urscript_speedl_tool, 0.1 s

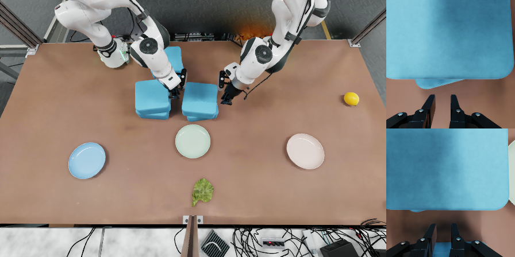R -97 802 482, 21 98 -2, -10 0 -100, 24. L 157 805 450, -26 96 3, 12 0 99, 24. Camera 936, -1 94 33, 100 1 0

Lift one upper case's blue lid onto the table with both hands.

speedl(in_tool([0.030, 0.000, 0.004, -0.01, -0.03, 0.01]), a=5) # right
rq_move(187) # right
speedl(in_tool([0.024, 0.000, 0.008, 0.00, 0.00, 0.00]), a=5) # left
rq_move(188) # left
